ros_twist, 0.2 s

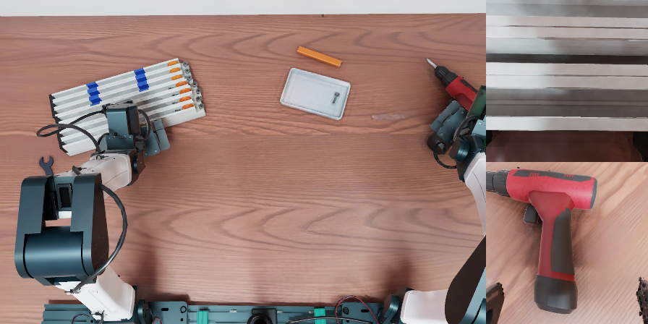R 371 -422 118, 51 -41 -76, -67 -74 -6, 87. L 406 297 19, 58 17 -80, 30 -95 1, 90. Camera 21 10 900, 34 4 -94, 1 -100 -4

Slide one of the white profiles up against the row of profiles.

right_twist: {linear: {x: 0.000, y: 0.000, z: 0.000}, angular: {x: 0.00, y: 0.00, z: 0.00}}
right_gripper: {position: 0.088}
left_twist: {linear: {x: 0.000, y: 0.001, z: -0.002}, angular: {x: 0.00, y: 0.00, z: 0.00}}
left_gripper: {position: 0.090}
